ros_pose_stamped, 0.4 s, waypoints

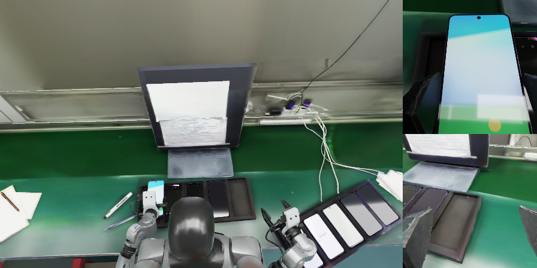R 168 -276 171, 88 39 -26, 39 -92 -7, 80. L 244 192 55, 79 3 -61, 5 -100 2, 75. Camera -113 -19 1086, 56 1 -83, -1 -100 -2
right_pose: {position: {x: 0.1677, y: -0.2757, z: 0.1715}, orientation: {x: -0.781, y: -0.136, z: -0.592, w: 0.146}}
right_gripper: {position: 0.0798}
left_pose: {position: {x: 0.2439, y: 0.1919, z: 0.0547}, orientation: {x: -0.897, y: -0.025, z: -0.442, w: 0.003}}
left_gripper: {position: 0.0755}

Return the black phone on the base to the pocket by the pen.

left_pose: {position: {x: 0.2353, y: 0.2055, z: 0.0545}, orientation: {x: -0.893, y: -0.031, z: -0.449, w: 0.011}}
left_gripper: {position: 0.0345}
